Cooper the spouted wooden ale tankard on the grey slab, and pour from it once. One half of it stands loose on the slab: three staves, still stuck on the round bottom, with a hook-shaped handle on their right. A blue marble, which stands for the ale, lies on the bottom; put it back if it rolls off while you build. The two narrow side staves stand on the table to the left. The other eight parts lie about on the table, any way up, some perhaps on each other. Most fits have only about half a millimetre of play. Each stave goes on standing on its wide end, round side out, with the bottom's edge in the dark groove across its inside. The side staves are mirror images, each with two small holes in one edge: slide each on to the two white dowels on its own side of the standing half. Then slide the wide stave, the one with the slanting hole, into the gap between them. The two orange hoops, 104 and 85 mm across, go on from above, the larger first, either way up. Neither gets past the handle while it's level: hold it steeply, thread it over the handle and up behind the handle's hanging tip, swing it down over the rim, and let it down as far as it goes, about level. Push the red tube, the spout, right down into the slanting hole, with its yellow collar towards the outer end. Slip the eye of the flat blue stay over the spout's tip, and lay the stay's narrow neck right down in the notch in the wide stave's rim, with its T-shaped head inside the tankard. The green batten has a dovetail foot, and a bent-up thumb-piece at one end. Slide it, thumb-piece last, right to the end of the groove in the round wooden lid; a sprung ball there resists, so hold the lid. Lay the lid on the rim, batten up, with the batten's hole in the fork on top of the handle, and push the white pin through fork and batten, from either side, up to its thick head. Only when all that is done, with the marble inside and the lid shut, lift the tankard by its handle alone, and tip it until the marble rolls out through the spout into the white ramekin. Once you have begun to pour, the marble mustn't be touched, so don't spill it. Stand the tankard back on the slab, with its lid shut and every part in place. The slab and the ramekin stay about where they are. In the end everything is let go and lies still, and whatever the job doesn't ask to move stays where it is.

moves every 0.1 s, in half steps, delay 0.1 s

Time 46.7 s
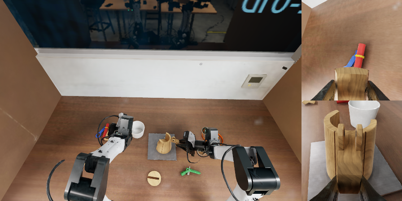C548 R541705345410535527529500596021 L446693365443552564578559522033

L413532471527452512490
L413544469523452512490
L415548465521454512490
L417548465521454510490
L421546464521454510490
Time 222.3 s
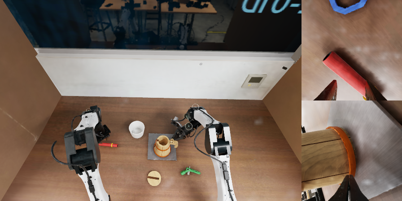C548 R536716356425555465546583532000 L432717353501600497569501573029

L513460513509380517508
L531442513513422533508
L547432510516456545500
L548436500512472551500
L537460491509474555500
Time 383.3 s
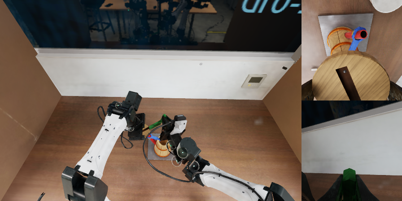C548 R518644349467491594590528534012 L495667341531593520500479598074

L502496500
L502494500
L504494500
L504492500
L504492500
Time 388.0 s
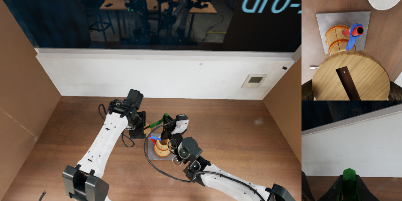C548 R519643349469490595590528533012 L496664342530593521499478598074

R494510502 L505506494
R494512502 L507506493
R494512502 L508504495
R494512501 L510504497
R494512501 L510504497
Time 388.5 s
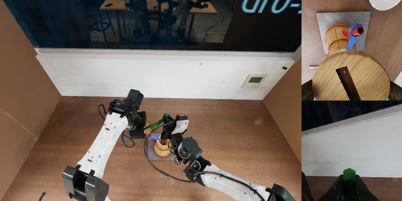C548 R519643349469490595590528532012 L496664342530593521498479598074

R494512501 L510504497
R492512501 L508504497
R492512501 L508504497
R492512501 L508504497
R492512501 L508504497
R492512501 L508504497
R492512501 L508504497
R492512501 L508504497
R492510501 L508504497
R492510501 L508504497
R492512501 L508504497
R492512501 L508504497
R492512501 L506504496
R492512501 L506506496
R492512501 L504506496
R492512501 L501508494
R492512501 L501508492
R492512503 L501508490
R492512501 L501508490
R492512501 L501508488
R492512503 L503510488
R492514503 L503510486
R492514503 L505510488
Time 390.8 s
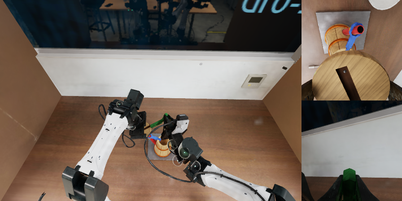C548 R519642349469489595590528532012 L496664342530593521498478598074

R492514503 L505510490
R492514503 L505510490
R492516503496498496490 L505510490
R492516503496498496490 L505510490
R492512503 L505510490
R492512503 L505510490
R492512503 L505510490
R492512503 L505510490
R492512503 L505510490
R492512503 L505510490
R490512503 L505510490
R490512503 L505510490
R490512503 L505510490
R492512503 L503510490
R490512503 L501512492
R490512503 L497514492
R492512503 L495516492
R492512503 L492516495
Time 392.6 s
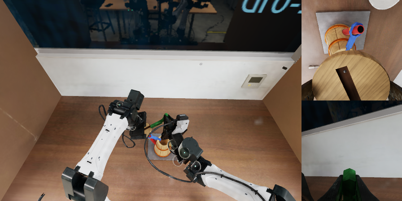C548 R519642349469490595590528532012 L496664341530593522498478597074

R492512503 L490518495
R492512503 L486518497
R492512503 L484520497
R494512504 L482522498
R494510504 L480522498
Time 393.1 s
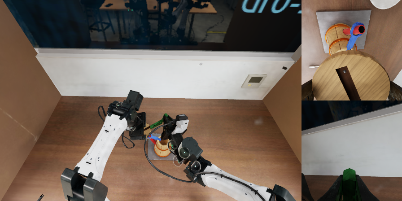C548 R519643349468490594590528533012 L496665341531593522498478597074

R496508502 L478522498
R498504502 L480518498
L484514499
R502500504 L488510501
R502498504 L492510503
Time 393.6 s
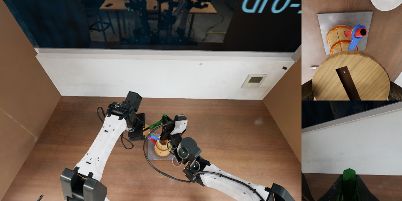C548 R518644349467492594590528534012 L495666341531593521499478598074

R504498502 L490510503
R514492505502506500490 L482512505499498508500
R514492505502506500490 L482512505499498508500
R514492505502506500490 L482512505499498508500
R512492505502506500490 L482512505499498508500
R512494505502506500490 L482512505499498508500
R512494505 L482512505499498508500
R512494505 L482512505499498508500
R510494503 L484510505501498508500
R508494501 L484510505501498508500
R506494501 L484510505499498508500
R506494501 L484510505501498506500
R506494501 L486510505501498506500
R506494501 L488510503499498506500
R506494501 L490510503499498506500
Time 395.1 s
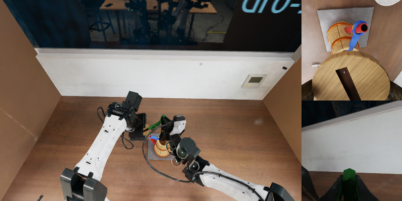C548 R517645348465493594589528535012 L496666340534592520501478598074

R506494501 L490510503
R506494501 L492508503
R506494501 L492508503
R506494501 L492508503
R506494501 L492508503
R504494502 L492506503
R504494502 L492506503
R504494502 L492506503
R504494502 L492506503
R504494500 L492504503
R504494500 L492504503
R504494502 L494504502
R504494502 L494504502
R504494502 L494504502
R504494500 L494504502
R504494500 L494504502
R504496502 L494504502
R504494502 L494504502
R504496500 L494504502
R498498498 L496502500
R494500499
R490504497
R486506495
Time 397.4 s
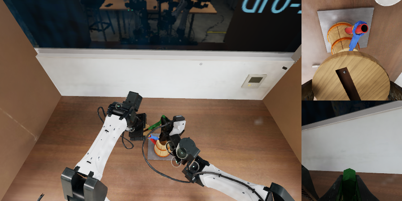C548 R517645348466493594590527534012 L496666340533592520501478598074

R484508495502498502490
R469516491500492500490 L514496495497502492500
R457528488498488496490 L529490490497506484500
R451536488496486496490 L531488487497506482500
R445538485496486496490 L529488490499506484500
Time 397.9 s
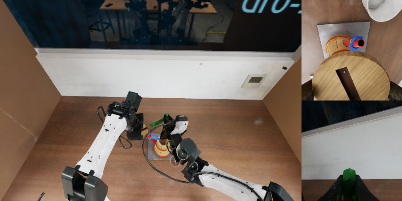C548 R519643349475488596592527528012 L492668342525594521500478598074

R444538483496486496490 L525488490499504486500
R448536482496486496490 L519490492499502488500
R449536484496486496490 L514492495499502490500
R449536484496484496490 L510492497501502494500
R449536484496484496490 L504492500
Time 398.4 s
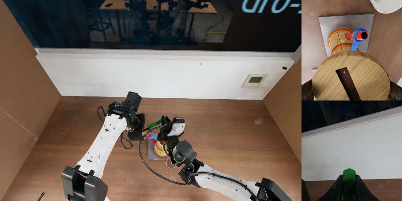C548 R517644348477487596593527526012 L495667341531593519501480598074

R447534486494482497490 L500494500
R445536485494480495490 L500494500
R445532487494478497490 L498494500
R449532486494478497490 L498494500
R451530488494480497490 L498494500
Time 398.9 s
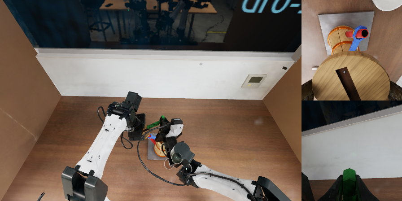C548 R516645348477487597593527525012 L495667341532593519501480598074

R451532488494480497490
R451532488494480497490
R453534488494480495490
R457532488494480495490
R465526491496484496490
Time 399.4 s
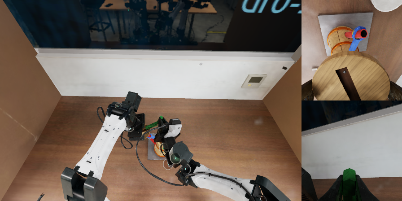C548 R513646347475488596592528528012 L495667341531593520500479598074

R480520496498488496490
R490514497498494496490
R496510498
R500508498
R502508500
